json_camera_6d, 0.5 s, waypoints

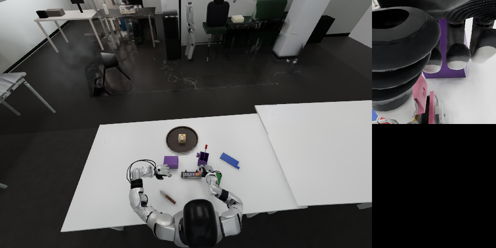R 98 334 1030, -42 58 69, -3 75 -66, 28, tips -7 -80 131, -8 -121 131, 4 -79 86, 19 -84 84, 33 -87 74. L -129 335 950, 3 64 77, 95 -26 18, 31, tips -13 75 135, -14 119 134, -1 79 85, 14 83 83, 28 83 77. Camera 1062, -2 -64 -77
{"right": {"position": [0.098, 0.334, 1.030], "rotation": [0.907, 0.298, 0.298, -0.032, 0.755, -0.655], "gripper": 0.028, "thumb": [-0.007, -0.080, 0.131], "index": [-0.008, -0.121, 0.131], "middle": [0.004, -0.079, 0.086], "ring": [0.019, -0.084, 0.084], "little": [0.033, -0.087, 0.074]}, "left": {"position": [-0.129, 0.335, 0.950], "rotation": [-0.319, -0.719, 0.617, 0.947, -0.263, 0.184], "gripper": 0.031, "thumb": [-0.013, 0.075, 0.135], "index": [-0.014, 0.119, 0.134], "middle": [-0.001, 0.079, 0.085], "ring": [0.014, 0.083, 0.083], "little": [0.028, 0.083, 0.077]}}

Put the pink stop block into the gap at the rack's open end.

{"right": {"position": [0.100, 0.341, 1.039], "rotation": [0.903, 0.308, 0.300, -0.042, 0.757, -0.652], "gripper": 0.000, "thumb": [-0.008, -0.080, 0.131], "index": [-0.008, -0.121, 0.131], "middle": [0.004, -0.079, 0.086], "ring": [0.019, -0.084, 0.084], "little": [0.033, -0.087, 0.074]}, "left": {"position": [-0.129, 0.335, 0.950], "rotation": [-0.319, -0.720, 0.617, 0.947, -0.263, 0.182], "gripper": 0.035, "thumb": [-0.012, 0.076, 0.135], "index": [-0.014, 0.119, 0.134], "middle": [-0.001, 0.079, 0.085], "ring": [0.014, 0.083, 0.083], "little": [0.028, 0.083, 0.077]}}
